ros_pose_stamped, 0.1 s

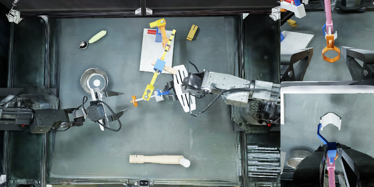R 61 -90 145, -5 37 -93, -97 -24 -5, 12. L 27 73 135, 26 -90 -36, -97 -24 -11, 51. Camera 1 -7 855, 8 2 -100, 0 -100 -2
right_pose: {position: {x: 0.0607, y: -0.0895, z: 0.1453}, orientation: {x: -0.776, y: 0.602, z: 0.133, w: 0.133}}
right_gripper: {position: 0.0117}
left_pose: {position: {x: 0.0268, y: 0.0731, z: 0.1348}, orientation: {x: 0.629, y: -0.533, z: 0.472, w: 0.312}}
left_gripper: {position: 0.0511}

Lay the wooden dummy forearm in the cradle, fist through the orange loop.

right_pose: {position: {x: 0.0605, y: -0.0894, z: 0.1451}, orientation: {x: -0.776, y: 0.602, z: 0.134, w: 0.132}}
right_gripper: {position: 0.0000}
left_pose: {position: {x: 0.0251, y: 0.0656, z: 0.1761}, orientation: {x: 0.633, y: -0.525, z: 0.458, w: 0.339}}
left_gripper: {position: 0.0366}
